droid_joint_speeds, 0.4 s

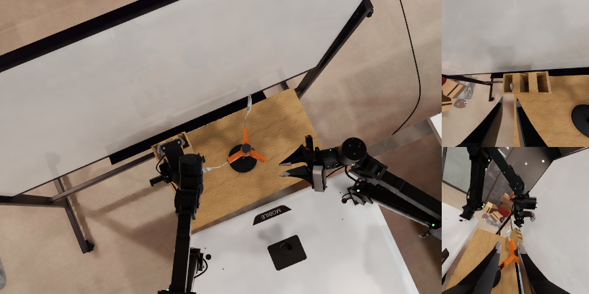R joints 32 41 30 8 -47 -42, 157 -55 273, 17 98 -6, 78 -10 61, 31. L joints -26 69 57 -41 -29 -14, 316 240 174, 65 20 -73, 6 -97 -22, 23. Camera 99 162 1473, 15 -6 -99, -37 -93 0

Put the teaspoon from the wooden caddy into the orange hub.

[0.00, 0.00, 0.00, 0.00, 0.01, 0.00, 0.66, 0.05, 0.04, -0.03, 0.10, 0.03, 0.05, 0.73]
